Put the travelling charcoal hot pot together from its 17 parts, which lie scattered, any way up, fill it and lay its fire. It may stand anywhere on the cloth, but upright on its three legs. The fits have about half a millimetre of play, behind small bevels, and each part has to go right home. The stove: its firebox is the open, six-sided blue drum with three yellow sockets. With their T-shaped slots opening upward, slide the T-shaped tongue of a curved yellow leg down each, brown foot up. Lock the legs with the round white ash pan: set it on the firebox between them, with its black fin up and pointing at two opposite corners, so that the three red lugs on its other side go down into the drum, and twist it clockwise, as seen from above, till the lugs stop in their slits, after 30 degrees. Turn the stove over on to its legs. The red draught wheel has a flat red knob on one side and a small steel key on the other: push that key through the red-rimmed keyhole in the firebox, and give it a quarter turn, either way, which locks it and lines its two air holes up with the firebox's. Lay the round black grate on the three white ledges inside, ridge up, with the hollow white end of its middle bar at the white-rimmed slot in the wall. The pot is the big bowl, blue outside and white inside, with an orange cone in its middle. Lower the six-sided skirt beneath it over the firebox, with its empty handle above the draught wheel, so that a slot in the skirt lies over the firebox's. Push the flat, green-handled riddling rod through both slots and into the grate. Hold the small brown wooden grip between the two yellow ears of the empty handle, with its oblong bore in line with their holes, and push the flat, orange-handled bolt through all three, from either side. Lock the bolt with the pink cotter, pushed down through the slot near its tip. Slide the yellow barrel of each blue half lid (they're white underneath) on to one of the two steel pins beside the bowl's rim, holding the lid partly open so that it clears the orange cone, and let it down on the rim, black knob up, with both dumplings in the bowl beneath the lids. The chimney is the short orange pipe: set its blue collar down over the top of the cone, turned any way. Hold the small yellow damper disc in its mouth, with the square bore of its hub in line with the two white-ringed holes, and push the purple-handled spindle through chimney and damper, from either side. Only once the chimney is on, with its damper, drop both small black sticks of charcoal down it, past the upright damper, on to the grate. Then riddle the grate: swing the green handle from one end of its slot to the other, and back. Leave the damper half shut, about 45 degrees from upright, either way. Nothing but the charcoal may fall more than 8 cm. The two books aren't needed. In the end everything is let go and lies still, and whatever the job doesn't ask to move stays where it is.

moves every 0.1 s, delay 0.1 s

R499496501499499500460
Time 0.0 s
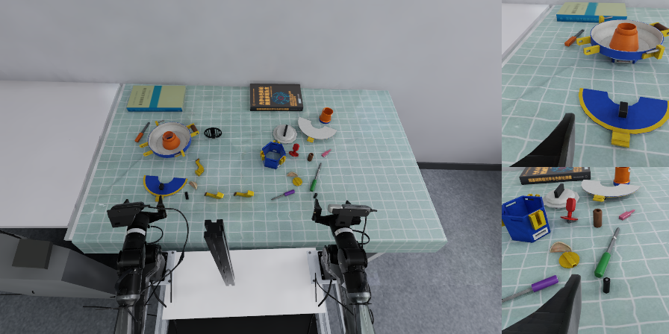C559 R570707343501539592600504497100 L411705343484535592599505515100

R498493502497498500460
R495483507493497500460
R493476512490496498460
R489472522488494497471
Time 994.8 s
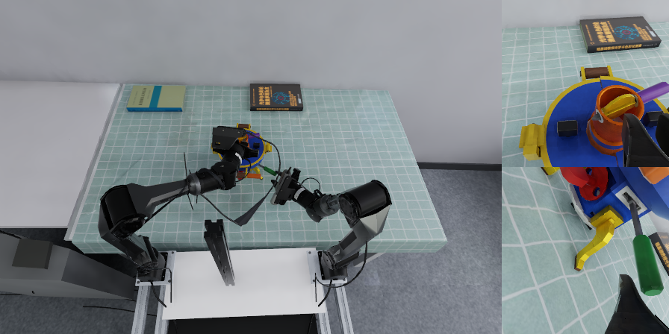C559 R523717373447537576536428560033 L492680387515548586599499483018

R490499514502500503500
R491498512502500503500
R492498510502500502500
R492498509502500502500
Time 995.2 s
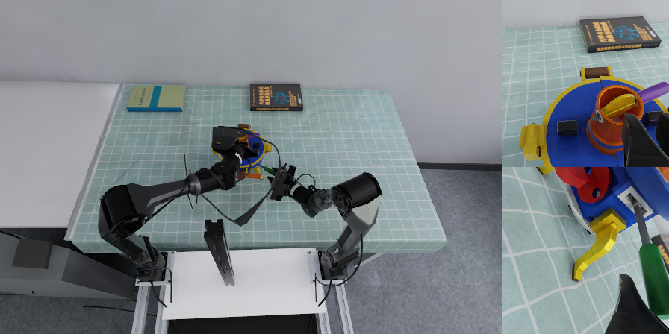C559 R520718378447537576536429560033 L492680387515548586599499483018

R494497507502500502500
R494497507502500502500
R494497507502500502500
R494497507502500502500
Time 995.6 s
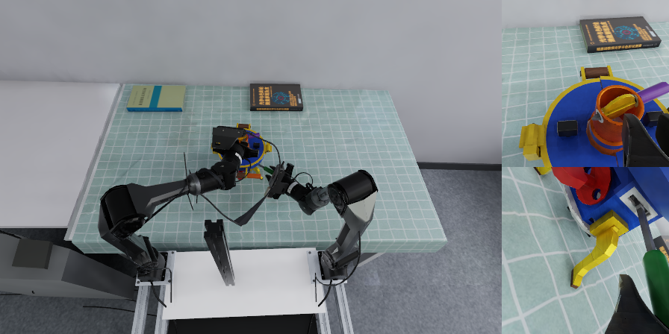C559 R519719380447537576536429560033 L492680387515548586599499483018

R495497505502500502500
R496496504502500502500
R497495503502500502500
R498495502502500502500
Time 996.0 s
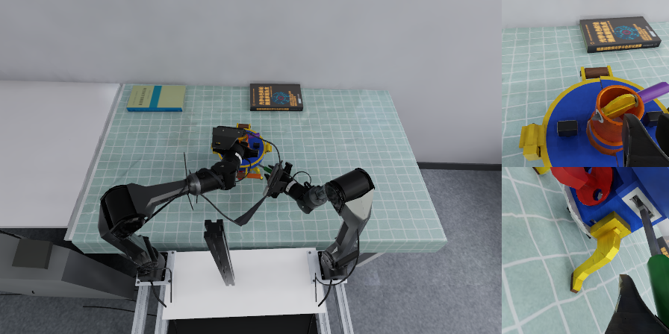C559 R518720381447537576537429560033 L492680387515548586599499483018

R498495502502500502500
R498495501502500502500
R498495501502500502500
R498495501502500502500
R499495501502500502500
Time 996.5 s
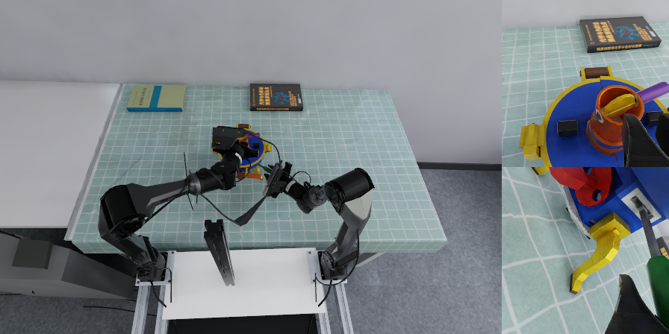C559 R518720381447537577537429560033 L492680387515548586599499483018

R499495501502500502500
R499495501502500502500
R499495501502500502500
R499495501502500502500
R499495501502500502500
R499496501
R499498501
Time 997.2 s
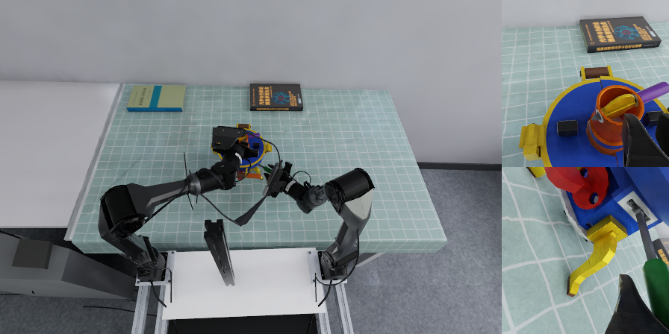C559 R517719382447535577537428559033 L492680387515548586599499483018

hold
hold
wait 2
R500499500500500501467
R500499500500500501467
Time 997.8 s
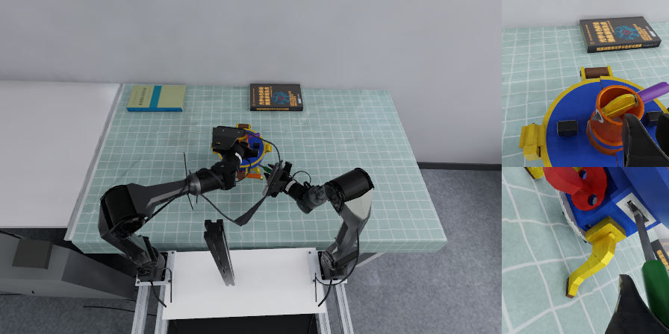C559 R517719382447535577537428558025 L492680387515548586599499483018

R500499500500500501482
R500500500500500501485
R500500500500500501485
R500499500500500500485
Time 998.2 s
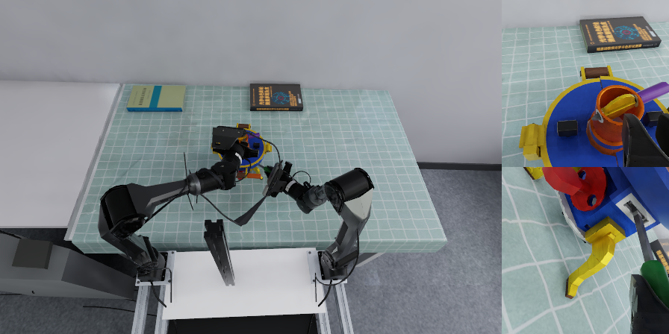C559 R517719382447534577538428558016 L492680387515548586599499483018

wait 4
R501500501500499500490
R502500503500498500490
R502499505500495501490
R503499508500492501490
